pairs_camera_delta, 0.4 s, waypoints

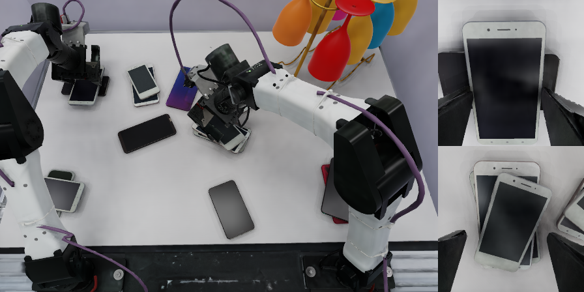R 4 -65 737, -40 15 90, 55 -75 37, 90. L -401 -199 831, 0 -2 100, 100 3 1, 78. Camera 704, 1 -42 -91

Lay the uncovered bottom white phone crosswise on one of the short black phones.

R: grip=-1 | L: position x=-4 y=-6 z=+3 rotation rx=+2.1 ry=+1.2 rz=+1.2 grip=-40
